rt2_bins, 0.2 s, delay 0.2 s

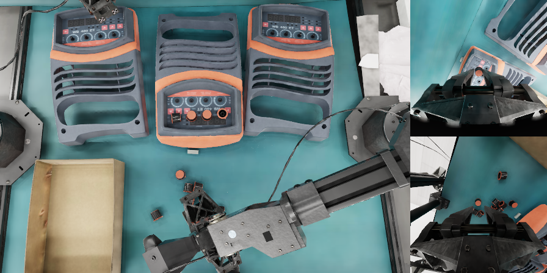R -196 -17 63, -6 13 -99, 88 47 1, 31. L 274 194 133, 6 -9 -99, -85 -52 0, 20. Camera -128 -12 675, 20 -2 -98, -2 -100 1

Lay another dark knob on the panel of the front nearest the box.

0 129 128 128 128 128 128 129 128 128 128 128 128 128 231
